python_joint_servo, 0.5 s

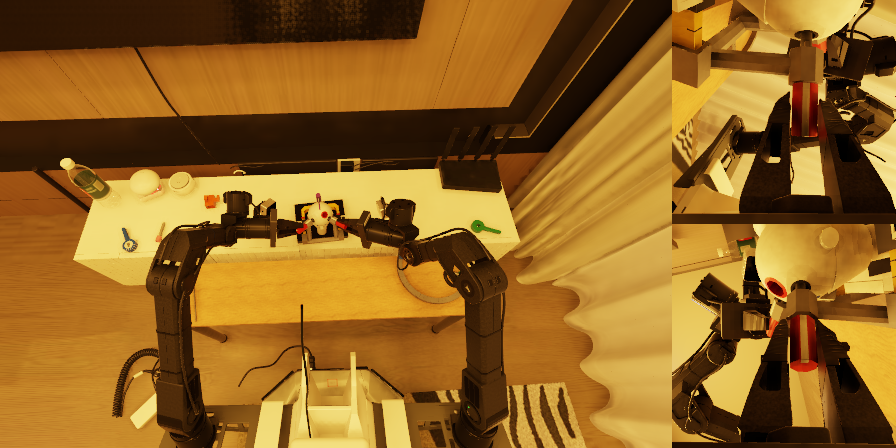R joints 24 108 -66 -37 37 69, 446 -35 157, 38 87 -30, -24 -22 -95, 15. L joints -13 111 -80 -9 -68 -56, 436 84 157, 6 -98 -18, 29 -15 95, 15. Camera 34 -14 982, 45 0 -89, -1 -100 0
right.servo_j([0.411, 1.880, -1.144, -0.652, 0.644, 1.209])
right.gripper.move(0.015)
left.servo_j([-0.224, 1.943, -1.402, -0.149, -1.181, -0.982])
left.gripper.move(0.015)

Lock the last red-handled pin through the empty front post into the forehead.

right.gripper.move(0.000)
left.servo_j([-0.228, 1.938, -1.407, -0.129, -1.165, -0.971])
left.gripper.move(0.026)
